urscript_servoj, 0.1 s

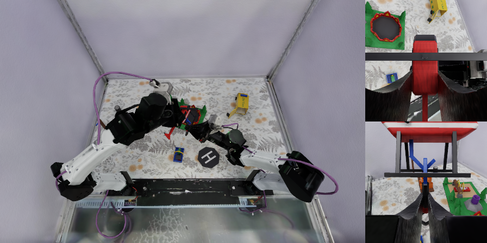R joints 46 70 22 63 -19 7, 214 1 263, 40 89 24, 91 -40 -2, 9. L joints -54 71 88 -48 -13 -38, 213 35 362, 69 -54 -48, -36 -83 42, 34. Camera -170 14 965, 51 2 -86, 0 -100 -2
servoj([0.7959, 1.2252, 0.3811, 1.0930, -0.3361, 0.1161]) # right
rq_move(230) # right
servoj([-0.9392, 1.2347, 1.5410, -0.8308, -0.2198, -0.6553]) # left
rq_move(158) # left

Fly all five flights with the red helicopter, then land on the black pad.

servoj([0.7969, 1.2314, 0.3800, 1.1103, -0.3356, 0.1191]) # right
rq_move(255) # right
rq_move(255) # left
